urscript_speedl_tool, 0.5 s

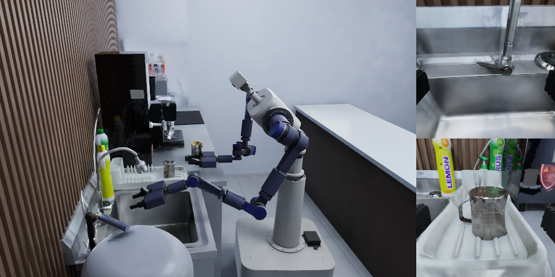R -105 758 1707, -100 -1 -8, -8 0 100, 81. L -337 760 1244, -95 31 -9, -9 -1 100, 82. Base. Camera 873, 0 34 94, 100 0 0

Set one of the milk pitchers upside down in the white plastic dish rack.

speedl(in_tool([0.003, -0.003, -0.008, 0.01, 0.00, 0.00]), a=5) # right
rq_move(0) # right
speedl(in_tool([0.000, 0.000, 0.000, 0.00, 0.00, 0.00]), a=5) # left
rq_move(0) # left
set_base([0.000, 0.000, 0.000])
